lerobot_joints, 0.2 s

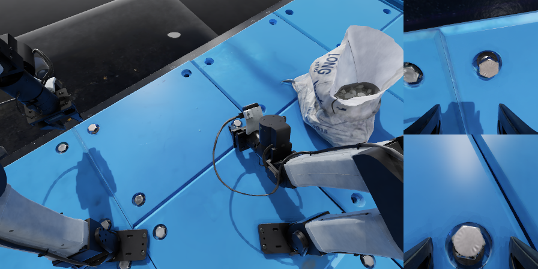R joints 18 96 18 43 -2 -1, 335 -135 13, 77 28 -58, 34 -94 0, 63. L joints 21 109 86 -68 0 -7, 327 376 87, -1 0 -100, 47 -88 0, 47. Camera 67 13 566, 40 -3 -92, -4 -100 2
{"right_j1.pos": 18.0, "right_j2.pos": 95.8, "right_j3.pos": 17.9, "right_j4.pos": 42.6, "right_j5.pos": -1.5, "right_j6.pos": -1.0, "right_grip.pos": 64, "left_j1.pos": 21.0, "left_j2.pos": 108.6, "left_j3.pos": 86.5, "left_j4.pos": -68.5, "left_j5.pos": -0.1, "left_j6.pos": -7.2, "left_grip.pos": 48}

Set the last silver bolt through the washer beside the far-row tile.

{"right_j1.pos": 10.6, "right_j2.pos": 89.1, "right_j3.pos": 29.5, "right_j4.pos": 13.4, "right_j5.pos": -18.0, "right_j6.pos": -17.7, "right_grip.pos": 65, "left_j1.pos": 21.0, "left_j2.pos": 108.6, "left_j3.pos": 86.5, "left_j4.pos": -68.5, "left_j5.pos": -0.1, "left_j6.pos": -7.2, "left_grip.pos": 49}
